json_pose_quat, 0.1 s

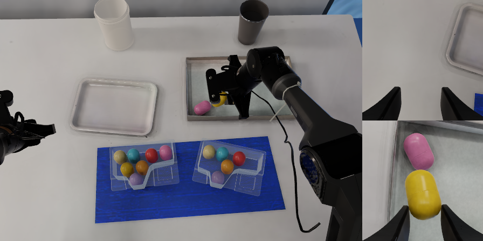R 439 -117 90, 18 21 -96, 97 13 21, 30. L 294 361 187, 51 15 -85, 22 -98 -4, 40. Camera 9 1 855, 42 1 -91, 0 -100 -1
{"right": {"position": [0.439, -0.117, 0.090], "rotation": [0.002, -0.643, -0.753, -0.139], "gripper": 0.030}, "left": {"position": [0.294, 0.361, 0.187], "rotation": [0.048, -0.957, -0.100, -0.269], "gripper": 0.040}}

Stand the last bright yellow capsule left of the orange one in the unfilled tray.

{"right": {"position": [0.371, -0.104, 0.116], "rotation": [-0.171, -0.522, -0.834, -0.058], "gripper": 0.025}, "left": {"rotation": [0.047, -0.957, -0.101, -0.270], "gripper": 0.039}}
